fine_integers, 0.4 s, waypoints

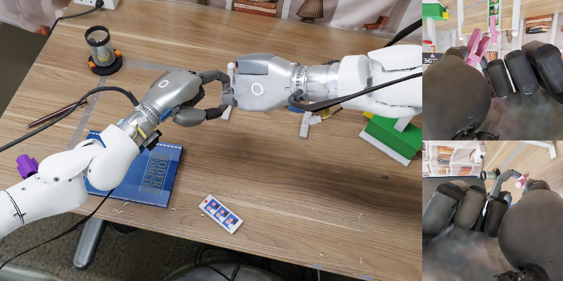R 506 89 293, 68 21 -70, 11 -98 -18, 30, tips -44 -145 235, -42 -183 234, -11 -138 135, 9 -142 131, 21 -151 119. L 537 135 220, 36 -69 -63, 93 17 34, 23, tips -51 155 227, -51 188 228, -18 148 133, 0 151 127, 13 162 117. Camera 28 57 903, 51 11 -86, 20 -98 0
50585,8923,29328,-27165,-523,-11000,2991,-4388,-14472,23488,-4188,-18276,23429,-1136,-13845,13533,929,-14154,13110,2116,-15094,11892,53664,13501,21976,15895,16323,-3383,2258,-5083,15538,22701,-5083,18782,22782,-1807,14761,13278,-39,15073,12708,1317,16193,11716

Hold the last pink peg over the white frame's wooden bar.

50682,8963,29328,-27256,-421,-10863,3009,-4389,-14471,23489,-4189,-18277,23430,-1130,-13834,13549,931,-14151,13115,2116,-15094,11892,53207,11771,23576,14559,16357,-4016,0,-5085,15534,22703,-5081,18777,22780,-1800,14752,13292,-39,15073,12707,1312,16203,11709
